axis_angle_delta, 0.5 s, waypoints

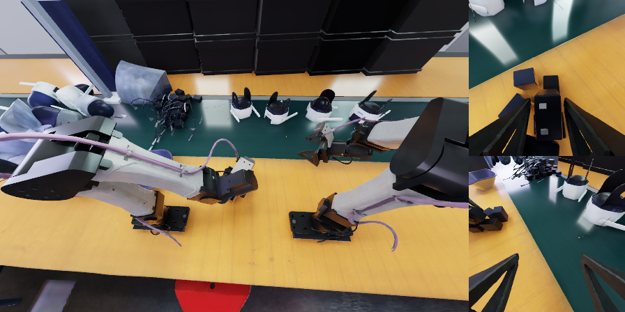R 279 -266 110, 45 74 -51, 85 -53 -1, 90. L 154 -13 65, 62 -34 -71, -50 -87 -2, 48. Camera -93 -5 594, 54 5 -84, 5 -100 -3

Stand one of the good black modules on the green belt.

right position: 0.0 0.0 0.0
left position: 0.0 -0.2 0.0; rotation: -0.31 0.93 -0.19 1.1; gripper: 2.2
